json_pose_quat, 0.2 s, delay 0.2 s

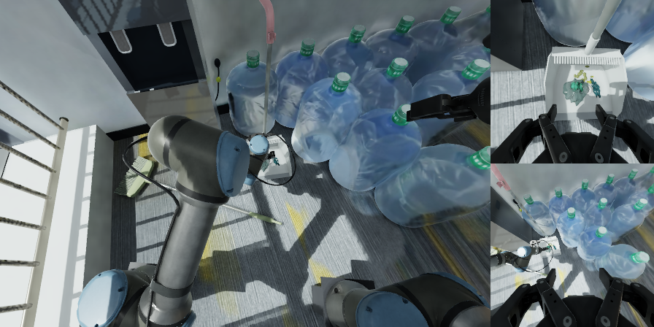R 381 -375 726, 49 1 -87, 2 -100 0, 88. L 604 -32 129, 35 -3 -94, 17 -98 10, 82. Camera 75 -31 1065, 47 7 -88, 7 -100 -5
{"right": {"position": [0.381, -0.375, 0.726], "rotation": [0.002, -0.967, -0.007, -0.253], "gripper": 0.088}, "left": {"position": [0.604, -0.032, 0.129], "rotation": [0.032, 0.980, 0.093, 0.174], "gripper": 0.082}}

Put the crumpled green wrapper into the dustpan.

{"left": {"position": [0.562, -0.043, 0.201], "rotation": [0.033, 0.980, 0.092, 0.175], "gripper": 0.081}}
